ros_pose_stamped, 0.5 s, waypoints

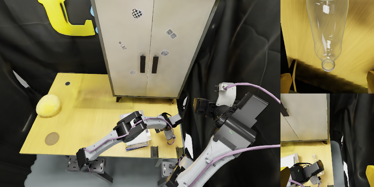R 188 -305 619, 83 -1 -56, -1 -100 0, 94. L 300 -197 118, 43 -8 -90, -38 89 -26, 94. Camera -140 -31 1123, 57 2 -82, 5 -100 2
right_pose: {position: {x: 0.1883, y: -0.3047, z: 0.6188}, orientation: {x: 0.883, y: -0.004, z: 0.469, w: 0.004}}
right_gripper: {position: 0.0944}
left_pose: {position: {x: 0.3000, y: -0.1967, z: 0.1179}, orientation: {x: -0.217, y: 0.950, z: -0.089, w: 0.205}}
left_gripper: {position: 0.0944}

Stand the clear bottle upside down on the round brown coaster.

left_pose: {position: {x: 0.2972, y: -0.2072, z: 0.0889}, orientation: {x: -0.210, y: 0.953, z: -0.076, w: 0.207}}
